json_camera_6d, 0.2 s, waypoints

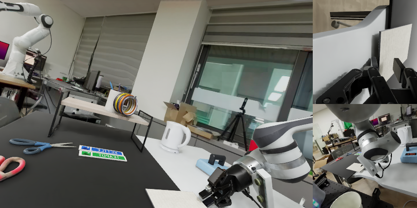R 151 297 480, -89 33 -33, -27 -94 -21, 32. Camera 264, 30 -95 0
{"arm": {"position": [0.151, 0.297, 0.480], "rotation": [0.376, 0.103, -0.921, -0.268, -0.939, -0.215], "gripper": 0.032}}

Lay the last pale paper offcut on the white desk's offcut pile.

{"arm": {"position": [0.137, 0.292, 0.475], "rotation": [0.373, 0.124, -0.919, -0.251, -0.941, -0.229], "gripper": 0.031}}
